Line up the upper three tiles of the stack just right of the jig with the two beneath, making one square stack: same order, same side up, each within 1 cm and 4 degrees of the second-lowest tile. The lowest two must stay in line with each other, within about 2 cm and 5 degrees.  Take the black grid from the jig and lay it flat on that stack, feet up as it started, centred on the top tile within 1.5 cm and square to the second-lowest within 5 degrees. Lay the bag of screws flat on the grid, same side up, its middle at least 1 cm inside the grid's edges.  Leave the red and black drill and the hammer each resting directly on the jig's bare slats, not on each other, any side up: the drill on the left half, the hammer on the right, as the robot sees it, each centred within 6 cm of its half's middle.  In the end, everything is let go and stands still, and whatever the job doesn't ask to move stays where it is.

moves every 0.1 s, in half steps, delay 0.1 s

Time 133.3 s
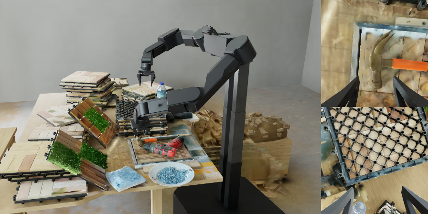C519 R477656792493591459401500516072e528577858 L469693680489594533596501529057e538622638

L500450437487492519536
L496464435488492523516
L502480444487494519506
L505484441488492517500
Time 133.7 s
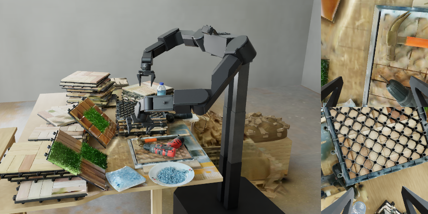C519 R477656792493591459401500516072e528577858 L468685668475594521593517533099e546622628

L500480432485490520500
L502478437485492518500
L503484434485492518500
L501490435485492520500
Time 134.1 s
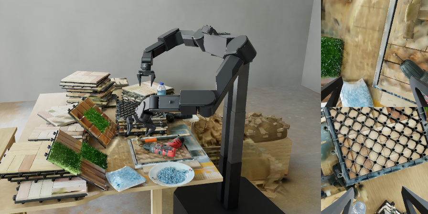C519 R477656792493591459401500516072e528577858 L466682655462592508587533536099e553621622

L505494441486492516500
L506506437486490516500
L503516435484490518500
L512524439485492514500
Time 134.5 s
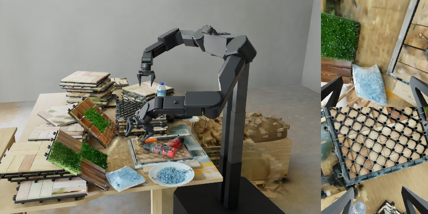C519 R477656792493591459401500516072e528577858 L464681642449586494579550537099e558622618

L513530437485492514500
L510532434484492516500
L511536436485490512500
L514538433485490508500
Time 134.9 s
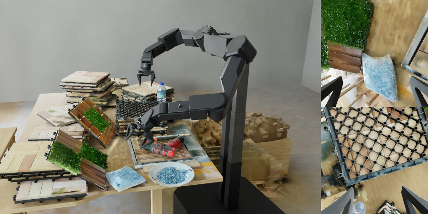C519 R477656792493591459401500516072e528577858 L463684631438576482568564535099e563623616

L516536434487490508500
L517534438489490507500
L518532447491492503500
L517526461494494500500
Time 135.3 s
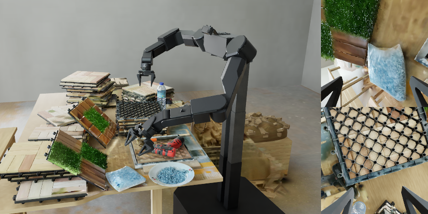C519 R477656792493591459401500516072e528577858 L462688622432568473561573532099e564625617

L515520467494494500500
L513518468493494502500
L514522471496496501500
L515522475496496499500
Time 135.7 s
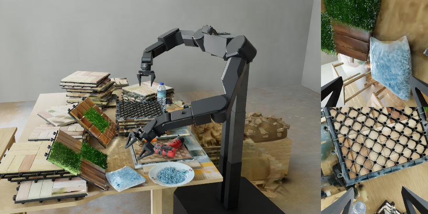C519 R477656792493591459401500516072e528577858 L462689617431565468557576531099e565626617

L512520477496496501500
L510518478496496501500
L513520481
L513518485
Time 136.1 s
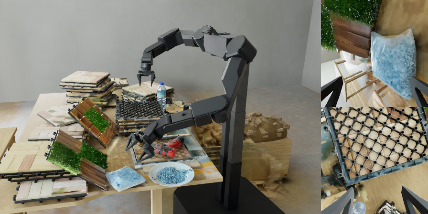C519 R477656792493591459401500516072e528577858 L463690613430563465555578530099e565626617

L511514491
L511512493
L511512493
L511512493
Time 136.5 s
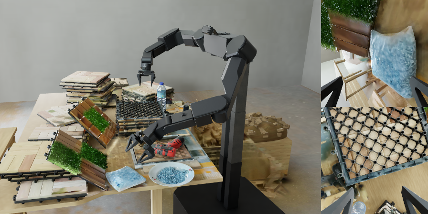C519 R477656792493591459401500516072e528577858 L463691613431563465555578530099e565626617

L508510496
L505506497
hold
hold
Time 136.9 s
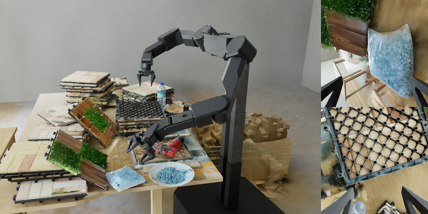C519 R477656792493591459401500516072e528577858 L464692612431564465556577530099e565627617

L497508501500504500500
L493516502501508498500
L494520498499506496500
L490514499501506496500
L484512509503508499500
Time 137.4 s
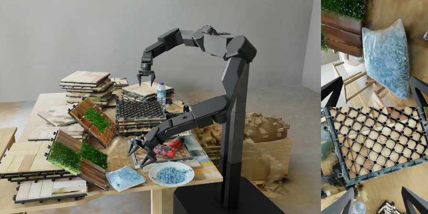C519 R477656792493591459401500516072e528577858 L465697611431565468559576528099e565627617

L480506508
L482506504
L482506504
L484508505
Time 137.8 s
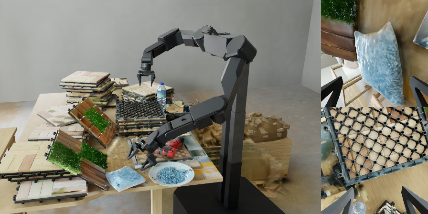C519 R477656792493591459401500516072e528577858 L465702612431566470561575526099e563628619

L486508504
L490508505
L493510508
L494514511
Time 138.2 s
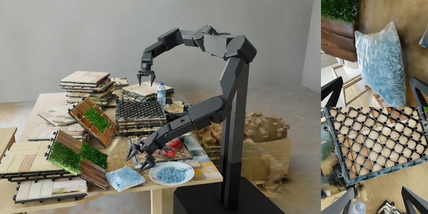C519 R477656792493591459401500516072e528577858 L463703611430565469559576526099e561629621

L494518511
L497520509
L499516508
L500512506
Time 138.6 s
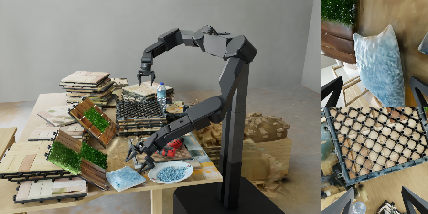C519 R477656792493591459401500516072e528577858 L462704611430564470558577526099e560629622

L500508506
L502508507
L502508507
L502508507
L502508507
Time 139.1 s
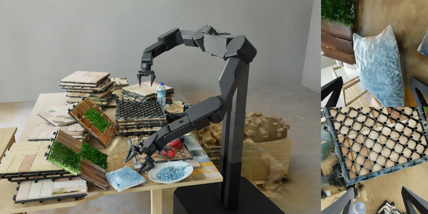C519 R477656792493591459401500516072e528577858 L462705612430564470559577526099e560629623

L501506504
L501504503
L501504503
L501504503
L501504503
L501504503
L501504503
L501504503
L501504503
L501504503
L501504503
L497502501501500498496
L494500500
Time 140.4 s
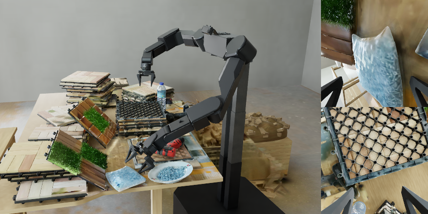C519 R477656792493591459401500516072e528577858 L462705612430565470559576526098e559629623

L490498499500500500492
L486494497499500502495
L484492497499500502492
L482490496501500503495
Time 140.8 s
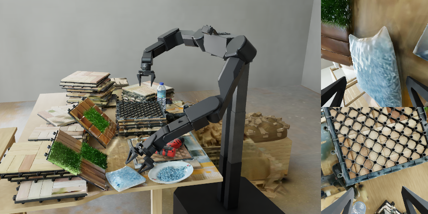C519 R477656792493591459401500516072e528577858 L462706612431566470561575526087e558629624

L480490497501500504492
L478488497499500504495
L480488497499500502492
L500500500500500500495
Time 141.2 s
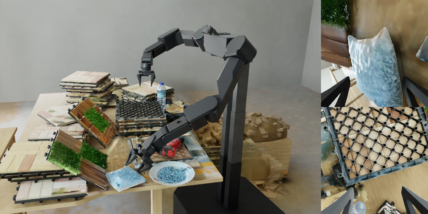C519 R477656792493591459401500516072e528577858 L461707611432567470561574526076e557629625

L500500500
L502492513
L508492503
L503492509e511500491
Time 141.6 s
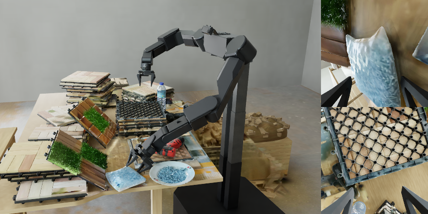C519 R477656792493591459401500516072e528577858 L462708612433567469562574526072e557629625

L501492504
L499492504
L499492504
L499492504
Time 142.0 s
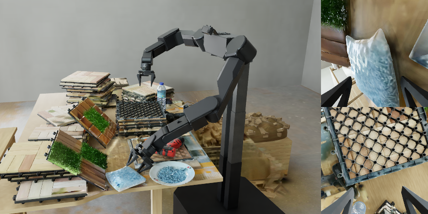C519 R477656792493591459401500516072e528577858 L462708612432567469562574526071e557630625

L499492502
L499492496
L498494493
L497494495
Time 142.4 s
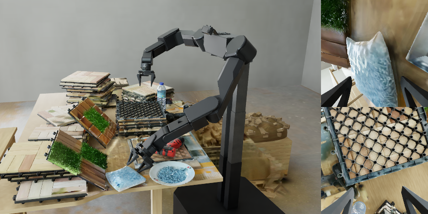C519 R477656792493591459401500516072e528577858 L462708613432567471562574526071e558630624

L497496497
L497496497502500501480
L499496497500500500480
L497494495500500500492
